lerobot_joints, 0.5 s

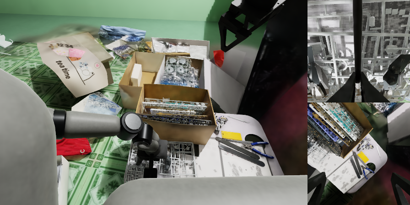R joints -104 54 -69 -102 108 81 12, 439 -151 451, 29 1 -96, 62 -77 18, 89. L joints -51 47 -89 -116 -64 -17 -61, 324 64 41, 11 1 -99, 9 100 2, 7. Torso joints 138. Base. Camera 66 61 615, 69 -1 -72, -2 -100 -1
{"right_j1.pos": -103.9, "right_j2.pos": 53.6, "right_j3.pos": -69.5, "right_j4.pos": -102.1, "right_j5.pos": 108.4, "right_j6.pos": 80.7, "right_j7.pos": 12.2, "right_grip.pos": 99, "left_j1.pos": -50.6, "left_j2.pos": 46.8, "left_j3.pos": -88.8, "left_j4.pos": -115.7, "left_j5.pos": -64.3, "left_j6.pos": -17.0, "left_j7.pos": -60.6, "left_grip.pos": 8, "t1.pos": 138.4, "forward.pos": 0.0, "left.pos": 0.0, "turn_left.pos": 0.0}

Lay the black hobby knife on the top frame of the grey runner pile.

{"right_j1.pos": -103.9, "right_j2.pos": 53.6, "right_j3.pos": -69.5, "right_j4.pos": -102.1, "right_j5.pos": 108.4, "right_j6.pos": 80.7, "right_j7.pos": 12.2, "right_grip.pos": 99, "left_j1.pos": -50.5, "left_j2.pos": 46.5, "left_j3.pos": -88.4, "left_j4.pos": -115.3, "left_j5.pos": -64.6, "left_j6.pos": -17.0, "left_j7.pos": -60.4, "left_grip.pos": 1, "t1.pos": 138.4, "forward.pos": 0.0, "left.pos": 0.0, "turn_left.pos": 0.0}
